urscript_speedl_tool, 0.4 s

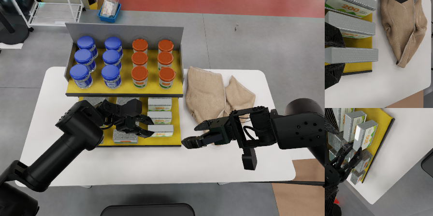R 112 629 210, -71 70 11, -59 -49 -64, 93. L 4 776 284, 71 70 3, 3 1 -100, 26. Camera 866, 5 89 44, 100 -6 0

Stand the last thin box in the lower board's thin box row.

speedl(in_tool([0.000, 0.000, 0.000, 0.00, 0.00, 0.00]), a=5) # right
rq_move(3) # right
speedl(in_tool([-0.008, 0.000, 0.007, 0.01, 0.01, 0.00]), a=5) # left
rq_move(144) # left
